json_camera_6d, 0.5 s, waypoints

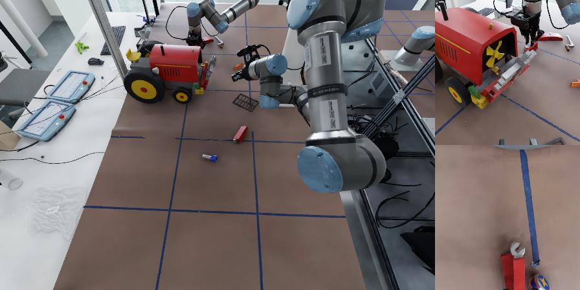R -141 -660 1570, 0 45 89, -99 -15 8, 26. L 91 -333 1071, -40 -14 90, 84 -45 30, 28. Camera 1009, 0 -56 -83
{"right": {"position": [-0.141, -0.660, 1.570], "rotation": [-0.166, 0.880, -0.446, -0.986, -0.146, 0.078], "gripper": 0.026}, "left": {"position": [0.091, -0.333, 1.071], "rotation": [-0.362, -0.882, -0.301, 0.841, -0.449, 0.302], "gripper": 0.028}}

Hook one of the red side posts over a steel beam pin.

{"right": {"position": [-0.143, -0.648, 1.573], "rotation": [-0.166, 0.880, -0.446, -0.986, -0.147, 0.078], "gripper": 0.026}, "left": {"position": [0.092, -0.331, 1.072], "rotation": [-0.364, -0.882, -0.299, 0.841, -0.449, 0.302], "gripper": 0.028}}
